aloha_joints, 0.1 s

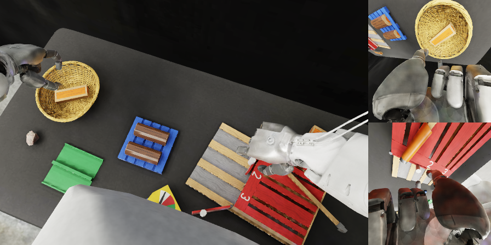R joints 122 -14 -78 86 -89 -36 19, 426 -114 109, 1 0 -100, -44 -90 0, 30, tips -45 -77 195, -43 -117 194, -21 -78 98, -2 -81 93, 17 -87 81. L joints 39 -74 42 85 -91 12 -11, 462 441 137, 7 -23 -97, 86 51 -6, 46, tips -49 72 198, -47 126 196, -19 78 100, 0 81 94, 19 84 83. Camera 197 -11 842, 34 12 -93, 34 -94 0
[0.676, -1.286, 0.729, 1.477, -1.590, 0.215, -0.200, 0.48, -0.049, 0.072, 0.198, -0.047, 0.126, 0.196, -0.019, 0.078, 0.100, 0.000, 0.081, 0.094, 0.019, 0.084, 0.083, 2.134, -0.249, -1.353, 1.504, -1.551, -0.632, 0.338, 0.32, -0.045, -0.077, 0.195, -0.043, -0.117, 0.194, -0.021, -0.078, 0.098, -0.002, -0.081, 0.093, 0.017, -0.087, 0.081]

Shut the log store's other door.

[0.676, -1.286, 0.729, 1.477, -1.590, 0.215, -0.200, 0.51, -0.049, 0.073, 0.197, -0.047, 0.126, 0.196, -0.019, 0.078, 0.100, 0.000, 0.081, 0.094, 0.019, 0.084, 0.083, 2.139, -0.199, -1.320, 1.522, -1.672, -0.672, 0.396, 0.32, -0.045, -0.077, 0.195, -0.043, -0.117, 0.194, -0.021, -0.078, 0.098, -0.002, -0.081, 0.093, 0.017, -0.087, 0.081]
